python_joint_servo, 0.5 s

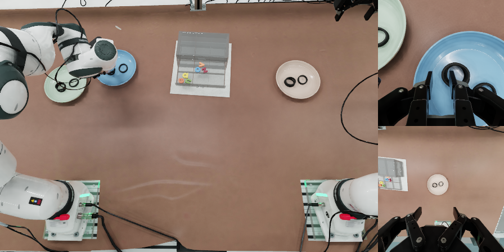R joints 7 -1 -2 -98 0 90 5, 523 -475 403, -12 -1 -99, -1 -100 1, 88. L joints -11 23 -1 -128 62 151 -115, 575 446 56, 34 37 -87, 72 -69 -1, 28. Camera -44 20 1046, 32 3 -95, 0 -100 -3
right.servo_j([0.120, -0.010, -0.028, -1.713, 0.002, 1.576, 0.093])
right.gripper.move(0.088)
left.servo_j([-0.197, 0.399, -0.014, -2.227, 1.078, 2.637, -2.003])
left.gripper.move(0.028)

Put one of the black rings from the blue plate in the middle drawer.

left.servo_j([-0.210, 0.412, 0.002, -2.211, 1.110, 2.647, -2.035])
